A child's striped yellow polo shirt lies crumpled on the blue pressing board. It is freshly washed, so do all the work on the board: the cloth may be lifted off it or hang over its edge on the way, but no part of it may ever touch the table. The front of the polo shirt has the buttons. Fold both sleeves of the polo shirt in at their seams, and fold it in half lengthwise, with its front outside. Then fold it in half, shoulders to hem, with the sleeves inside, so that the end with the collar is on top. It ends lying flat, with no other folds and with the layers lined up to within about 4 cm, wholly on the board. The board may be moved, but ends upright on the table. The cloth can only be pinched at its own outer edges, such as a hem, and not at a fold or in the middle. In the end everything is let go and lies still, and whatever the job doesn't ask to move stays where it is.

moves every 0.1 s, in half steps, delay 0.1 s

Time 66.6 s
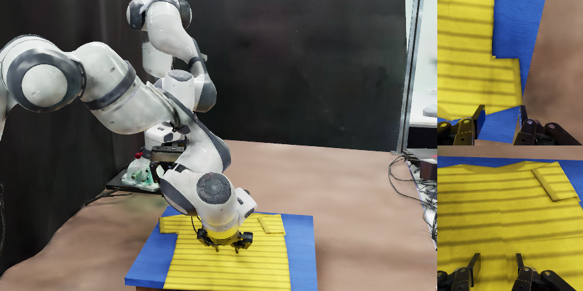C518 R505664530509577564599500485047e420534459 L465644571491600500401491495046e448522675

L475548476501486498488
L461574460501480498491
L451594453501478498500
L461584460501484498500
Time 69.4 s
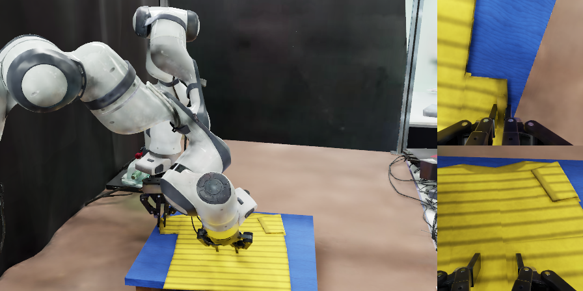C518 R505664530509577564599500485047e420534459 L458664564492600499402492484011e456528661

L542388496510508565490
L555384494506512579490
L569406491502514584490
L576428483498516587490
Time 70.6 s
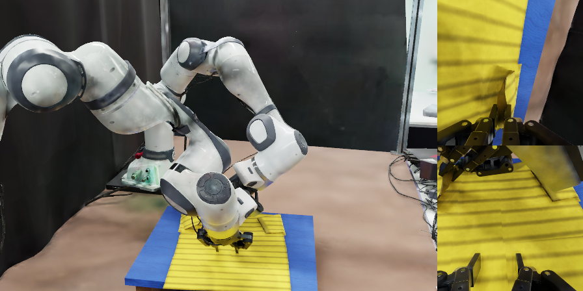C518 R505664530509577564599500485047e420534459 L488655566427566515432427490011e491555651

L504458482488508515522
L505444485488506510513
R499492497 L527410489489504507516
R499480497 L549382494492500505513
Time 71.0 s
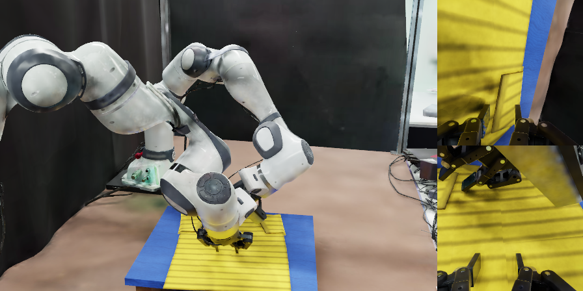C518 R505664530509577564599500485047e420534459 L490658565424563515436424492036e494560649

R513456505492500499500 L559362530500484494509
R530430511483500500500 L565354568509468480500
R561422524466500500500 L554352609515452471500
R557428529468502499500 L524378598510462478500
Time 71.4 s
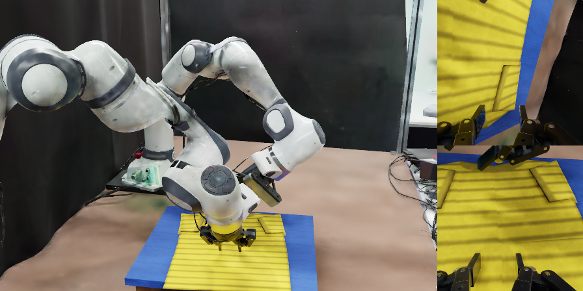C518 R508662530509580559599498487047e420534460 L501646567426567510432428484046e493555653

R574436542460502500500 L508384613510452474500
R554458532470502502500 L485420582504466482500
R584470539454502503500 L489418596505454481500
R604478542443500505500 L498408612506442477500
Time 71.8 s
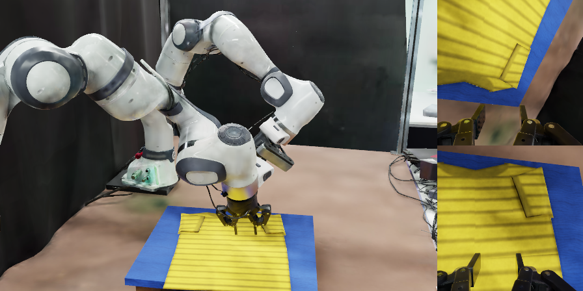C518 R518653535511590542599492490047e420535465 L508633580435576502428439466046e483538666

R595484532449502505500 L494420592502452482500
R603484537447502504500 L499406608501444479500
R601488532449504507500 L501400615501436479500
R586486521456504505500 L492422586499450485500
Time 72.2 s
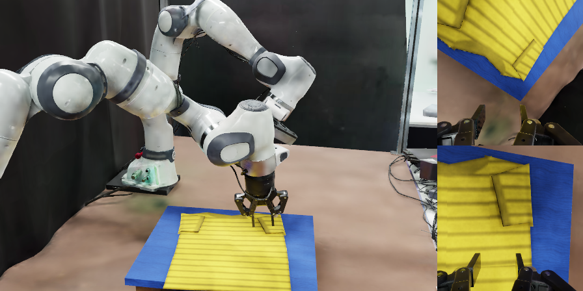C518 R531651542510598519599490495047e426544475 L513624594444582492434449445046e470526677

R571484515467506503500 L496414599497444484500
R555484507473506503500 L500410606495436483500
R535482498482508504500 L510400620491424484500
R522480493486508503500 L514390633488416485500
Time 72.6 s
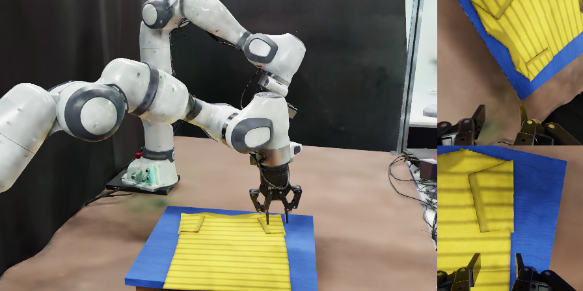C518 R540652546510599504600490498047e432557483 L518614609455587480449456426046e453520688

R510478489490508503500 L508396624486422486500
R503476486493508502500 L502408607485430488500
R498474482493508502500 L488440562486454491500
R496474482495508502500 L478466524489474494500
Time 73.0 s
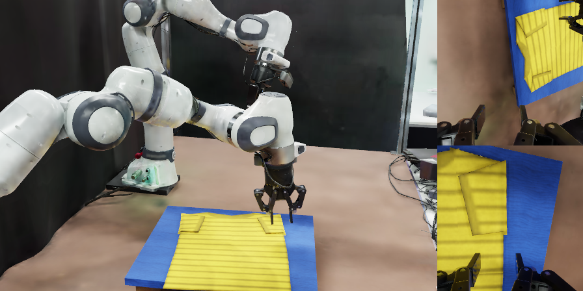C518 R543653547510599502599490498047e435562484 L524600628471589464477457413046e435518697

R493478485494508504500 L475484497491488497500
R491484488497506503500 L478492484492496499500
R492492493 L483490483492498499500
R493498495 L485488482492498499500
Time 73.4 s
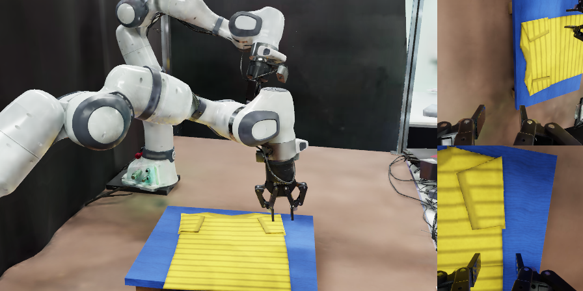C518 R543650545509600500599491495047e435562484 L523598632475588461483456412046e428519699

R493500495 L486488486494498498500
R495500496 L489490494
R495500496 L493494502
R494500498 L497496503
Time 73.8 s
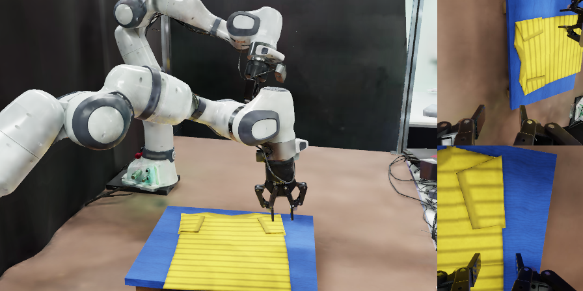C518 R543650545509600499599491494047e434562484 L521597629475587458483453413046e427519698

R494500498
R494500498
R494500498
hold
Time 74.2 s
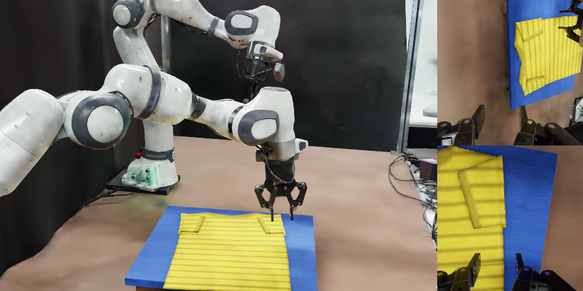C518 R542649544509600499599491494047e434562484 L521597630476587458484453413046e425520698

hold
hold
R503500503
R505502504
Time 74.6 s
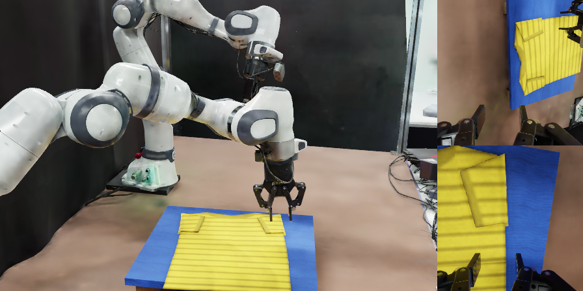C518 R541649544508600499599492494047e434561484 L521597630476587458483453413046e425520698

R506502502
R506502502
R506502502
R506502502
R504502501
R504502501
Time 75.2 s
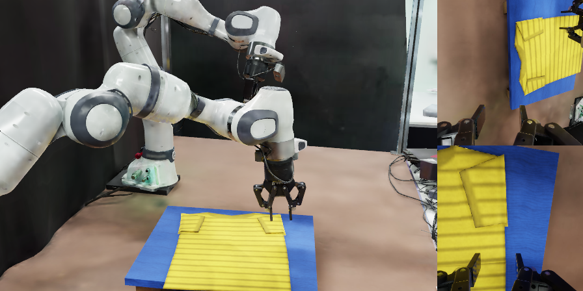C518 R542649544509600499599491494047e434561484 L521597630476587458484454413046e425519698

L503498499
hold
hold
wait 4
R506536500500498500488
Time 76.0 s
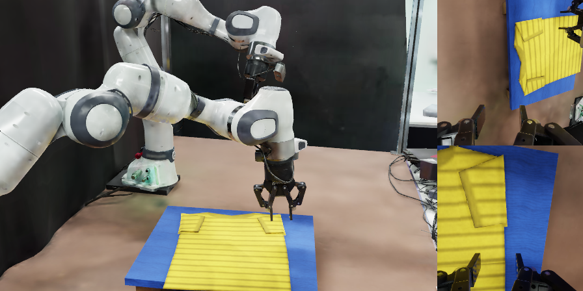C518 R542649544509600499599491494047e434561484 L521597630476587458483453413046e425519698

R510572497500496500488
R511586498500496500491
R510584497
R509560499
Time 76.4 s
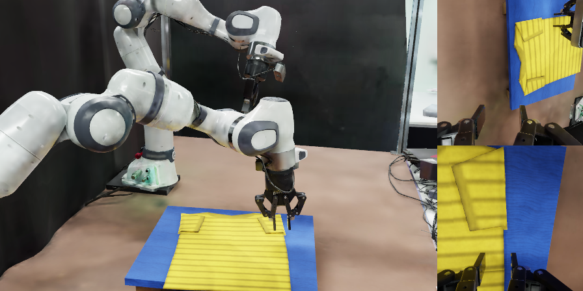C518 R543658544509600499599491495035e435564485 L521597630476587458483453413046e425519698

R506538502
R503514503
R503502503
R503500503502500501465
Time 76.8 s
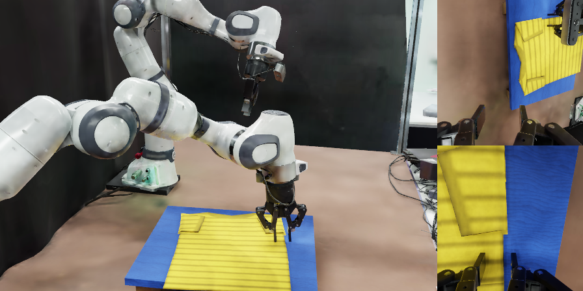C518 R543664543509600499599491496035e437567485 L521597630476587458483453413046e425519698

R503500503502500501465
R503502503502500501468
R504504501500500500478
R502504501500500500488
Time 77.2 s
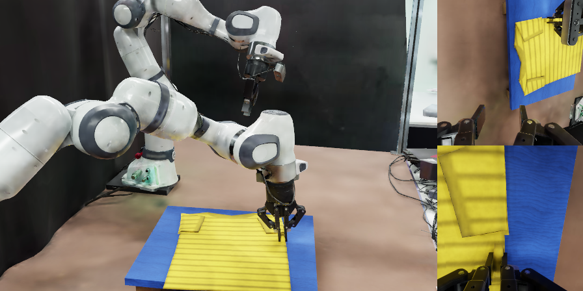C518 R543664544509600499599491496012e437567485 L521597630476587458483453413046e425519698

R501502503500500500488
R502502501500500500488
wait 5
R496480501
R487460502499500502490
R468420499
R448384498499500497490
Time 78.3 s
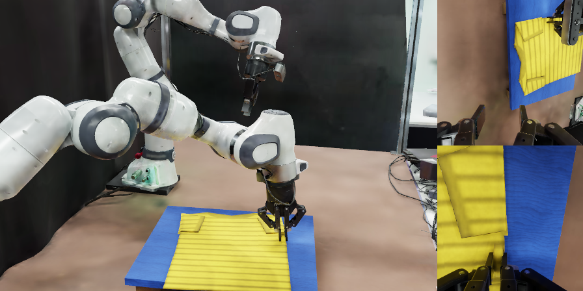C518 R544663544510600500599490496012e436566485 L521597630476587458483453413046e425519698

R421360495499500491490
R393350489497502484490
R375356482497504480490
R363364474498504476490
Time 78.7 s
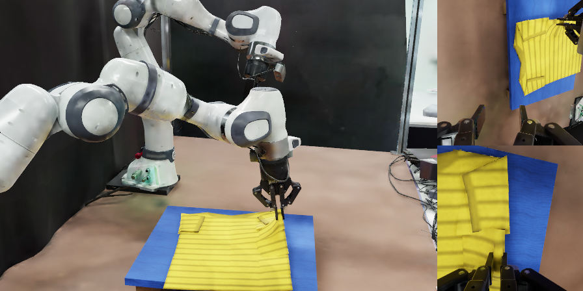C518 R540646547516599500599484498012e430555483 L521597630476587458483453413046e425519698

R357376467499506474490
R355384460499506472490
R349396458500506470490
R345408459503506469490
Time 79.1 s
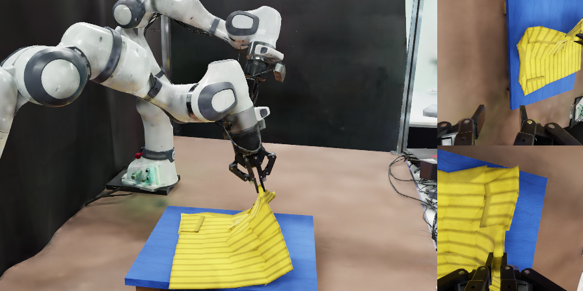C518 R528630549529596499596471499012e415539478 L521597630476587458483453413046e425519698

R342444462503506469490
R340476461505504468490
R352518463505504470490
R364548465506504472490
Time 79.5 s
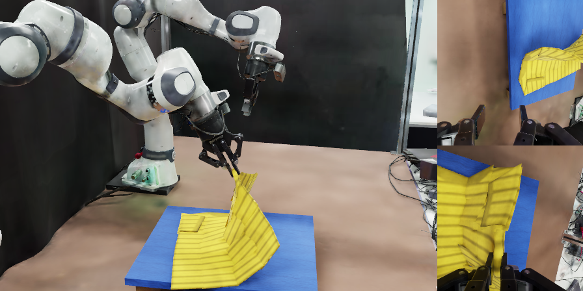C518 R508618548549587497587451499012e399526467 L521597630476587458483453413046e425519698

R380568467507504475490
R394578470506504477490
R408582471507504479490
R416582474507504479490
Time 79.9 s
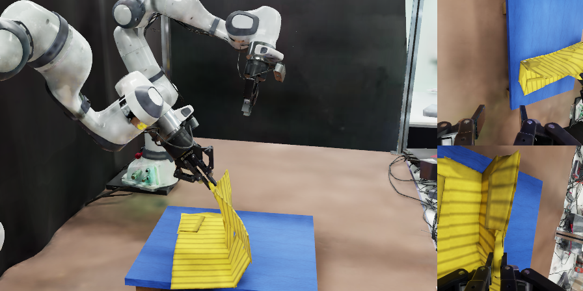C518 R494628547562579497579438500012e394523463 L521597630476587458483453413046e425519698

R424580475507504481490
R429580479507504481490
R437582481506504483490
R441580481504504484490
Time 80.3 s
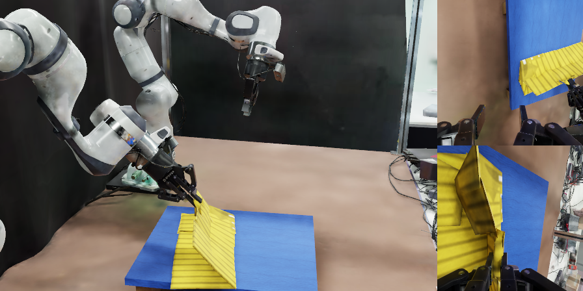C518 R484640547570571498571430500012e393524465 L521597630476587458483453413046e425519698

R449570482504506484490
R456556480502508484490
R469536480502508488490
R478518479502506490490
